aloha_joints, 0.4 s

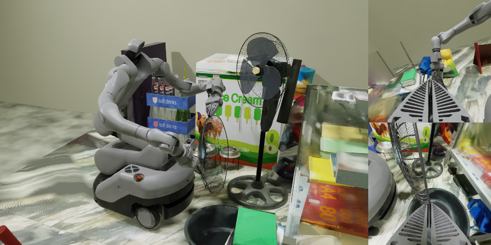R joints -11 -63 -48 -76 24 2 68, 540 -229 491, 16 66 -73, 99 -11 12, 5. L joints 41 52 7 -120 -30 15 -57, 476 9 724, 25 -92 -30, -93 -14 -34, 5. Base. Head 19 21. Camera 1183 -1580 1312, -45 82 -34, 88 48 0
[0.715, 0.904, 0.129, -2.094, -0.522, 0.262, -0.999, 0.05, -0.199, -1.100, -0.845, -1.335, 0.412, 0.034, 1.186, 0.04, 0.000, 0.000, 0.000, 0.326, 0.359]

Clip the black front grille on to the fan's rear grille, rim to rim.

[0.717, 0.905, 0.127, -2.097, -0.524, 0.261, -0.998, 0.00, -0.196, -1.100, -0.845, -1.320, 0.421, 0.044, 1.193, 0.48, 0.000, 0.000, 0.000, 0.326, 0.359]
